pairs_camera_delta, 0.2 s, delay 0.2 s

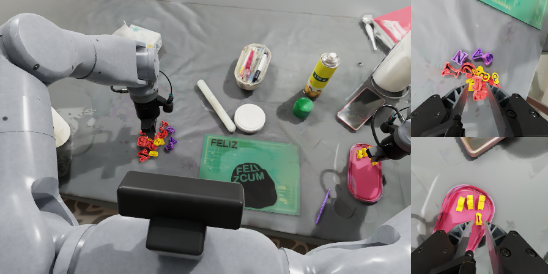R 517 70 896, 0 43 90, 98 -18 8, 19. L -168 -10 919, 1 67 74, 3 74 -67, 32. Camera 864, 0 -43 -90

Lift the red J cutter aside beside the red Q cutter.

R: position x=+0 y=+0 z=+0 rotation rx=-0.1 ry=+0.0 rz=+0.0 grip=-1 | L: position x=+0 y=+4 z=+9 rotation rx=-0.1 ry=+0.1 rz=+0.0 grip=-5
